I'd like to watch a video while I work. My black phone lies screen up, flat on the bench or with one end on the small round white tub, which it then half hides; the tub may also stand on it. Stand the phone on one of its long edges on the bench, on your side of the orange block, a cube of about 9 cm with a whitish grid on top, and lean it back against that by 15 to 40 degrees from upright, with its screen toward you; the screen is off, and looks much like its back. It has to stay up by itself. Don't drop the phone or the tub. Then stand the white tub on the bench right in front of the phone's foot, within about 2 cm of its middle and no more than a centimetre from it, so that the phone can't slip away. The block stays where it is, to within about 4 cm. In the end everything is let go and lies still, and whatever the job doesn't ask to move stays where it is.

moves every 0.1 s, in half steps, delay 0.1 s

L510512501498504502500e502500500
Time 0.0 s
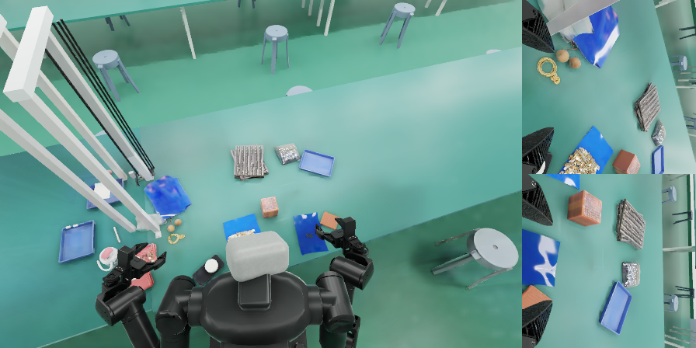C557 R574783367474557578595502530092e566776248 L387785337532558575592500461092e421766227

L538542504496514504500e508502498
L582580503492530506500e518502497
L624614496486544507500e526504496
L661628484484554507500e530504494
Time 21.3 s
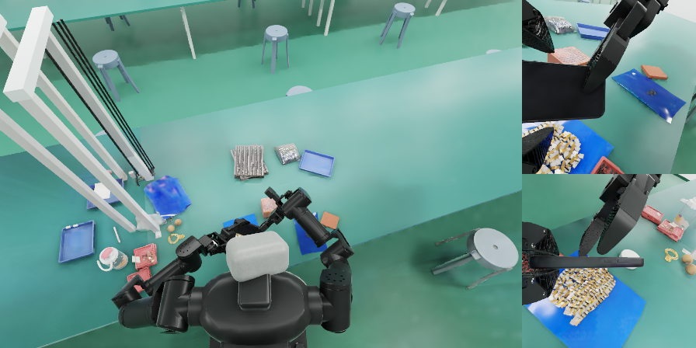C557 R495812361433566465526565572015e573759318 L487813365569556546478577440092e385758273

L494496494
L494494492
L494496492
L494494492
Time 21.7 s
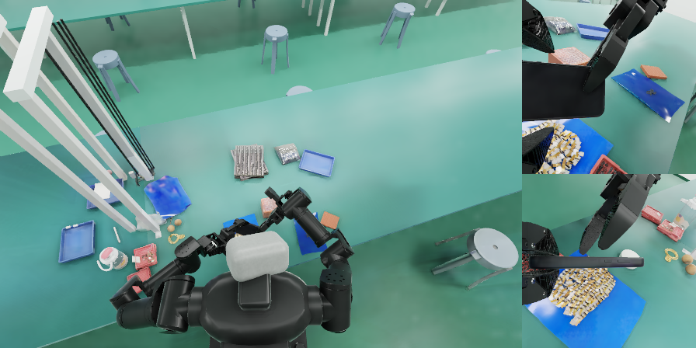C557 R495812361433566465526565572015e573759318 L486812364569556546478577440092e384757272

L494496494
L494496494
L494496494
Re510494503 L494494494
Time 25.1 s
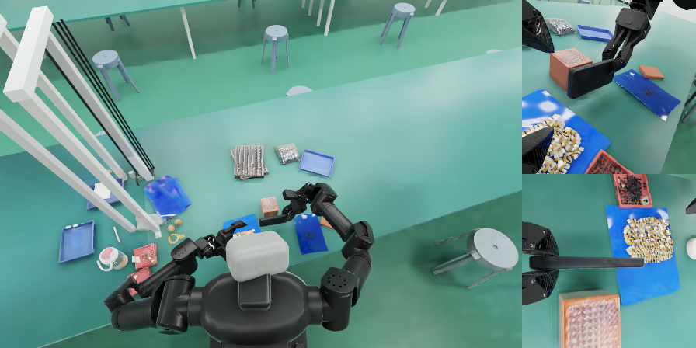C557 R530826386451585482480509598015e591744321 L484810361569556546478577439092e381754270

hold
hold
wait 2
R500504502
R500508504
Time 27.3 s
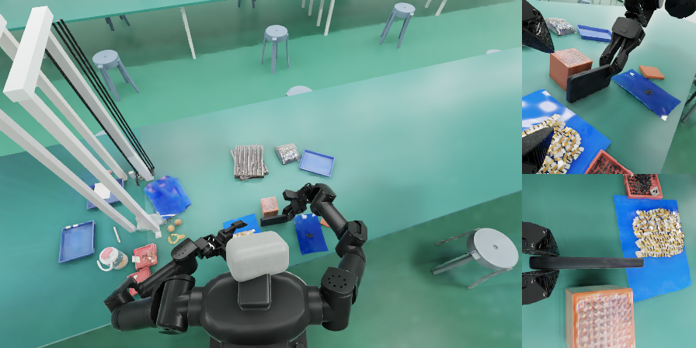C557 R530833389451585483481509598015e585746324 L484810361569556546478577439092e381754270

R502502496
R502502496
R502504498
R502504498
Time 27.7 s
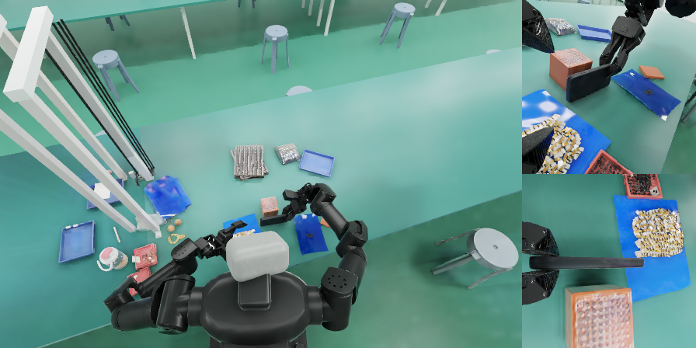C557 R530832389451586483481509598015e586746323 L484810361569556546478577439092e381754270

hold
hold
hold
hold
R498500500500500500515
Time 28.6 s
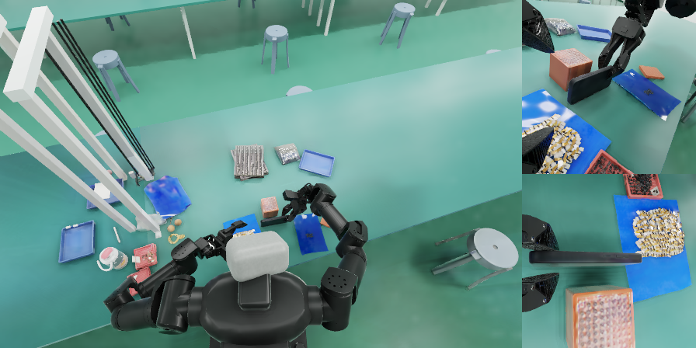C557 R531832388451586483481509598027e586746323 L484810361569556546478577439092e381754270

R500500500
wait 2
R500500504
R499500510
R497500514
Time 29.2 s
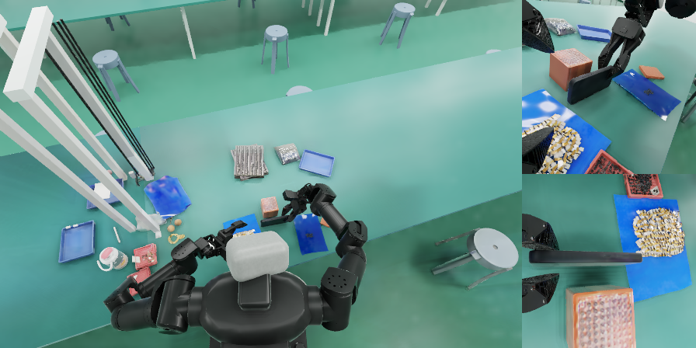C557 R530833389451585483481509598028e585746324 L484810361569556546478577439092e381754270

R499498516
R499498514
R499498514
R499498514
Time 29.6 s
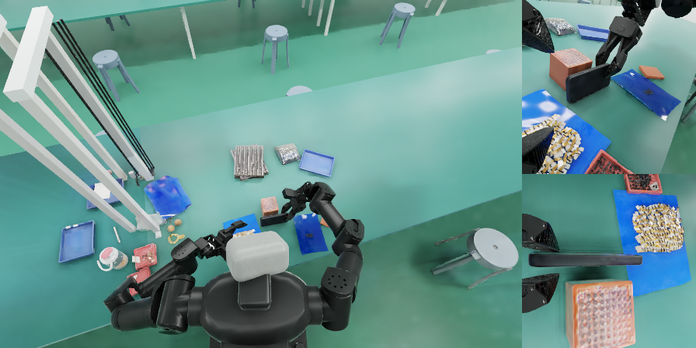C557 R530833391451585483481509598028e582745326 L484810361569556546478577439092e381754270

R499498514
R499498510500500500512
R500498504500498500512
R502498500500498500510
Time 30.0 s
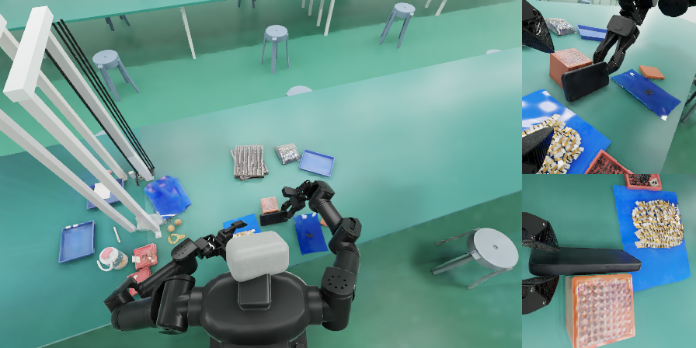C557 R529833393451585483481509598033e579745327 L484810361569556546478577439092e381754270

hold
hold
hold
hold
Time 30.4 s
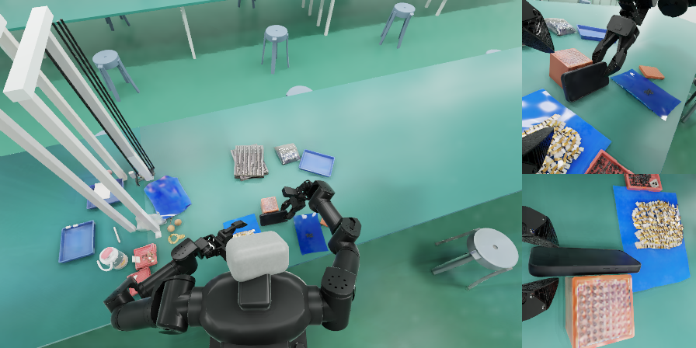C557 R529833393451585483481509598039e579745328 L484810361569556546478577439092e381754270

hold
R508488502
R514476505
R525456512
R533440516
R539422520
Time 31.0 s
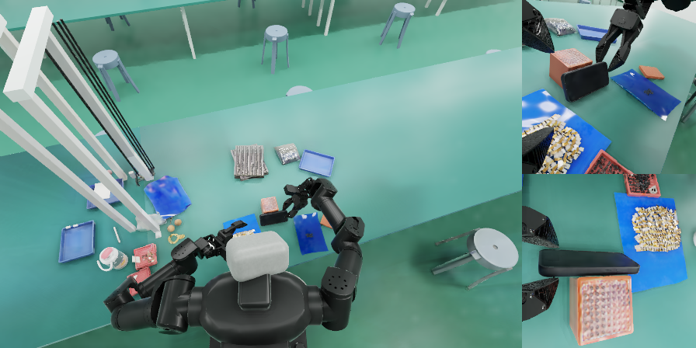C557 R533827394451585482480509598039e582743327 L484810361569556546478577439092e381754270

R539412520
R523442513
R508478506
hold
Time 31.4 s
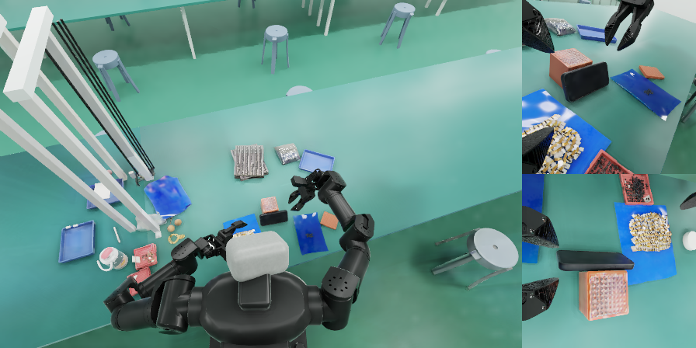C557 R539814397451585483480508598039e588738327 L484810361569556546478577439092e381754270

hold
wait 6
L502492508498496496500e504504498
L508474527497482484500e515518489
L511450553496466468500e534536476
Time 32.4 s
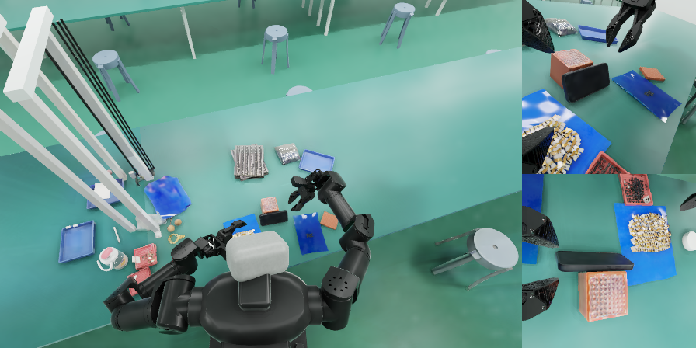C557 R539814397451585483480509598039e588738327 L484809363569555548482577438092e382755269

L502436570491450453500e550550461
L469436584485434445500e565558448
L433456582478424441500e580558435
L396490564469416442500e593554423
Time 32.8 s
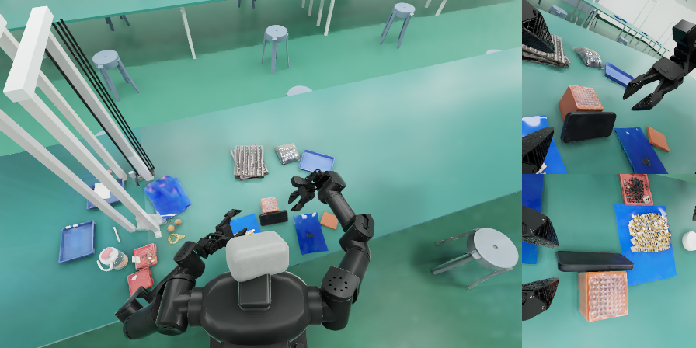C557 R539814397451585483480509598040e588738327 L481797378561538570532568435092e392764261

L366530534463412446500e601544416
L354568493457412449500e606530412
L353600451453416455500e606516412
L371612414452424463500e603504418
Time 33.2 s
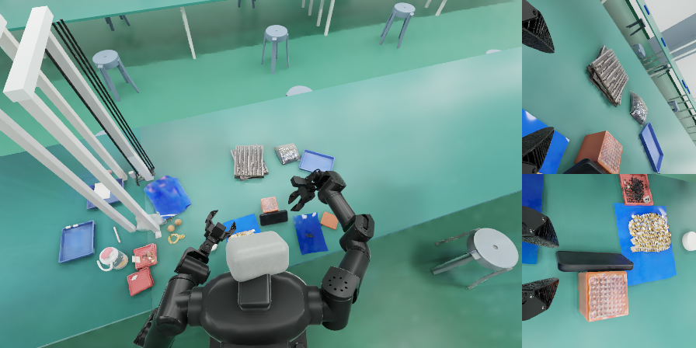C557 R539814397451585483480509598040e588738327 L454806382526544586586530459092e411771245

L396612392452436469500e595494428
L427596387457450475500e580490443
L450570407469462482500e561488458
L472542440483476491500e538490474
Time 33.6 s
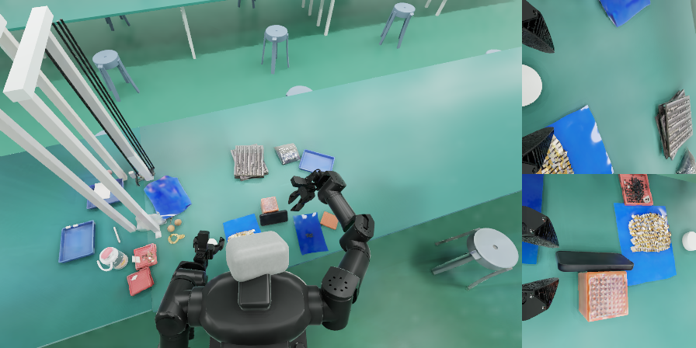C557 R539814397451585483480509598040e588738327 L436827361503567574600503494092e428771233

L487516475492490496500e517496489
L498502494
hold
hold
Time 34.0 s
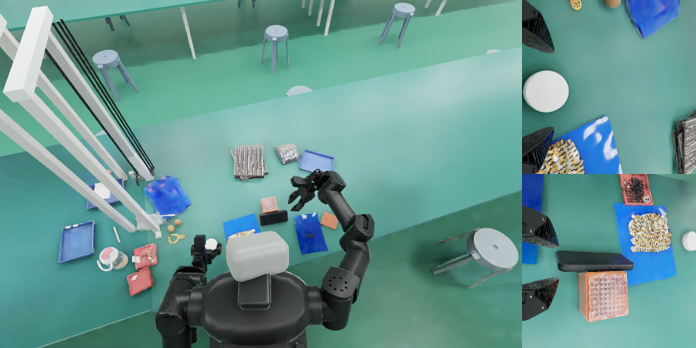C557 R539814397451585483480509598040e588738327 L433831356500572570600500501092e432770230

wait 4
L502510504
L504522506
L504532506500500502500e470500506
L506534504e459498508
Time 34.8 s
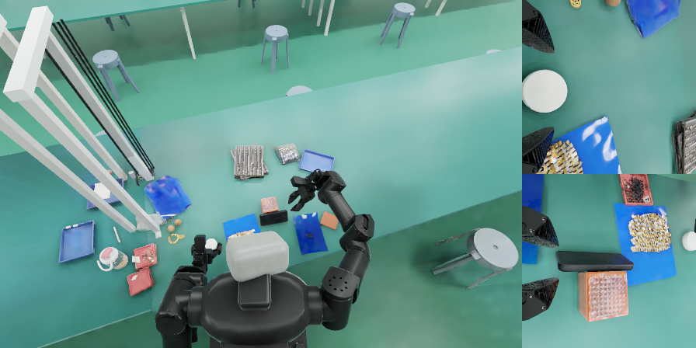C557 R539814397451585483480509598040e588738327 L433833357499571570600499501092e431770231

L502528502
L502528502
L500530504e467498508
L500532502e459496510
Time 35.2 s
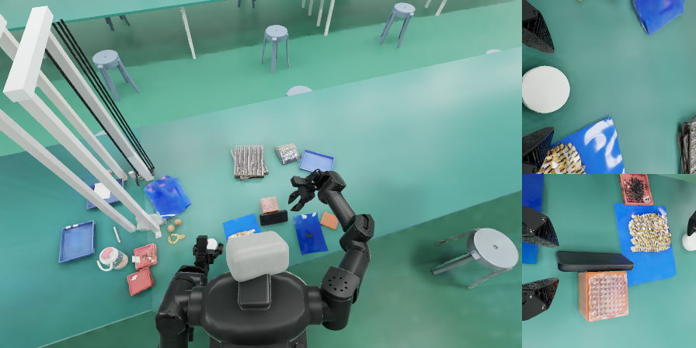C557 R539814397451585483480509598040e588738327 L434838358499571571600500502092e427771232

L498526500
L502518500
L502510500500502500460
L500504498500502500460e482496501
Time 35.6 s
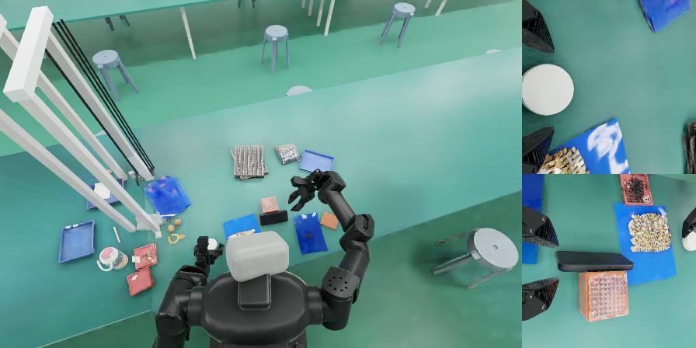C557 R539814397451585483480509598040e588738327 L434842358499571570600500501090e422770234

L498502498500500500460e484496501
L498504498500500502460
L500506496500500502460
L500506496500502500460
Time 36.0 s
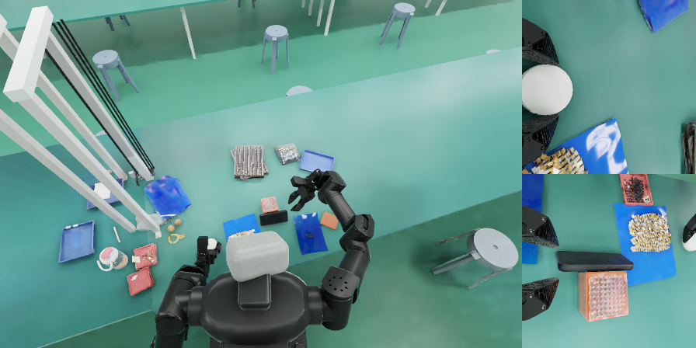C557 R539814397451585483480509598040e588738327 L434842359499570571600500501063e420770234

L500506496498500500460
L500488496
L498472496
L500446500
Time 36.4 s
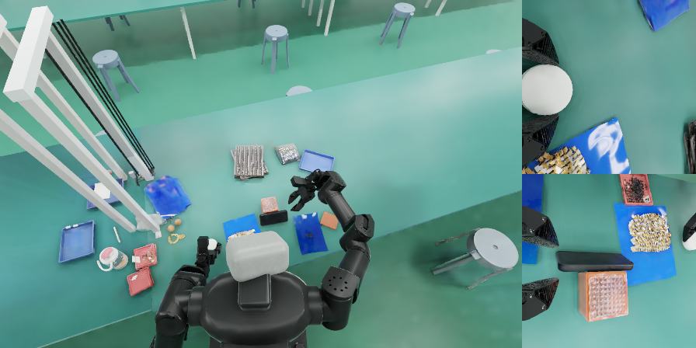C557 R539814397451585483480509598040e588738327 L434842358500572570600500500063e420770234

L498424506e474490498
L497444510e476492501
L493476510
L498494504
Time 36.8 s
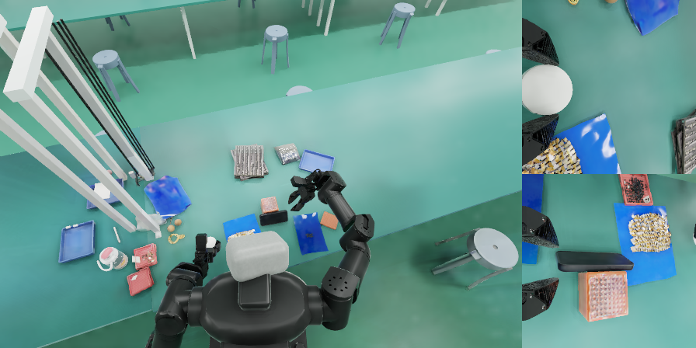C557 R539814397451585483480509598040e588738327 L434832358500571570600500501063e417769233

L500494504
L500496504
L498496504
L500496504
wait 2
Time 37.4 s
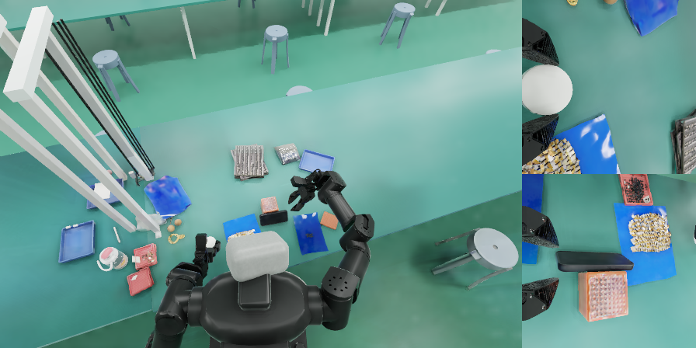C557 R539814397451585483480509598040e588738327 L434832358499571570600500501063e417769234

L508500506502500498490e500502504
L535502518502502494490e503508514
L572506530503502488490e510520533
L611504547505502482490e517528549
L643504555505504478490e524534564
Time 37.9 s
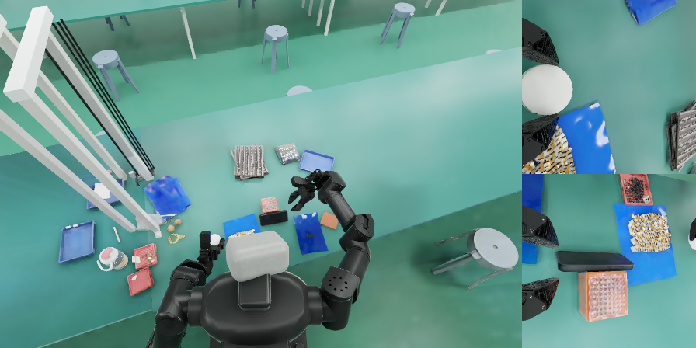C557 R539814397451585483480509598040e588738327 L443832362503569572600495501063e418771238

L669500556503506476490e529536580
L687494553501508476490e532534592
L698490546501510480490e534530602
L698488534499512486490e535522608
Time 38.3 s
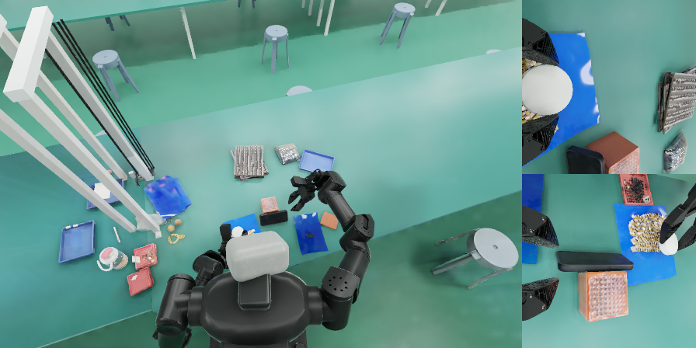C557 R539814397451585483480509598040e588738327 L475832373515567573598480498063e424777253

L689492518496514492490e537514610
L668496506498514500490e535504610
L640504497498514508490e531496608
L611512491497514514490e530488604
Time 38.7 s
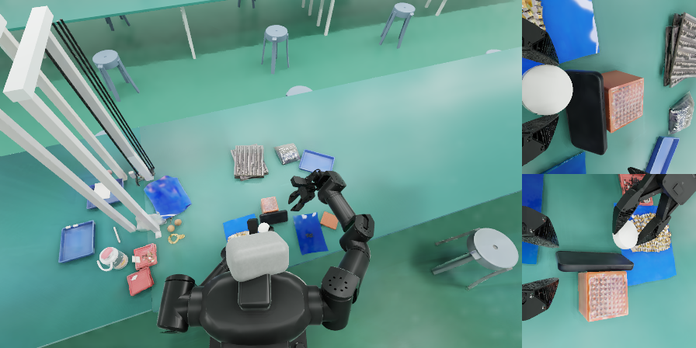C557 R539814397451585483480509598040e588738327 L509831376523568570597476492063e430780274

L576518495499510520490e528482596
L544522499503506524490e525478584
L522520503505504524490e520478571
L508518506503504522490e516478559
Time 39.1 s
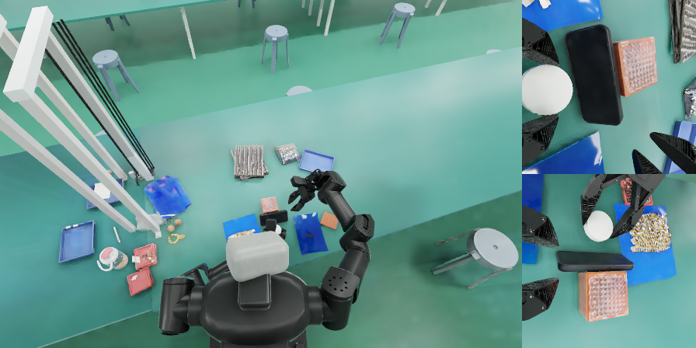C557 R539814397451585483480509598040e588738327 L521835375516571569599489488063e435777292

L500512508503502518490e511482543
L498506508503500510490e508488527
Le503496510
hold
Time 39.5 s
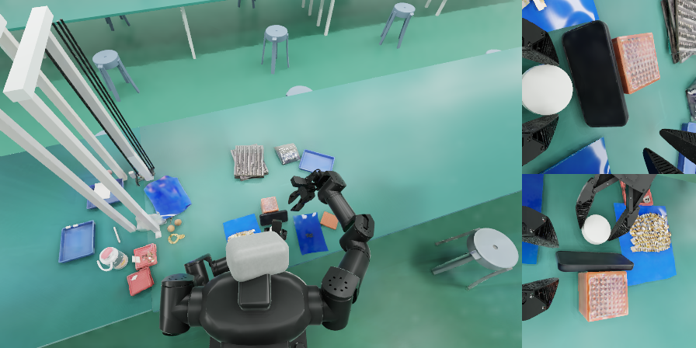C557 R539814397451585483480509598040e588738327 L521838376509571570599499488063e437774300

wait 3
L502500502
L504502504
L504506506
L504506506
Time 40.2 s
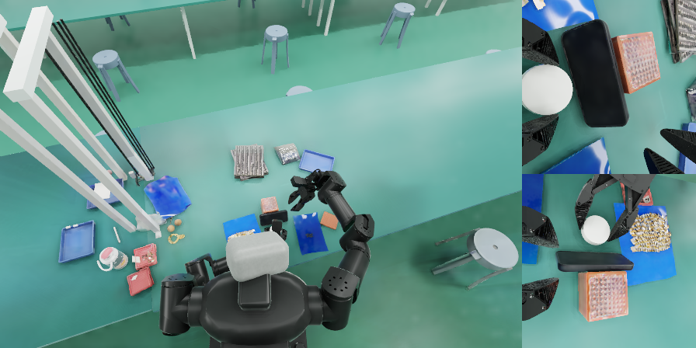C557 R539814397451585483480509598040e588738327 L521838377509571570599500488063e438774300

L502506508
L502504508e499492516
L502502506e497492518
L500504506
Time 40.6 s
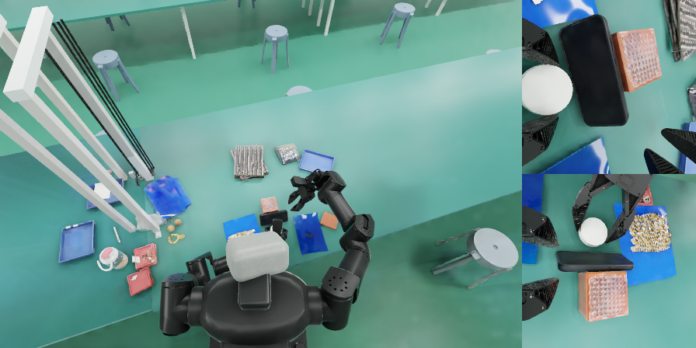C557 R539814397451585483480509598040e588738327 L522839378509571570599499488063e438773301

L498508504
L500508504
L504504506
L504504506
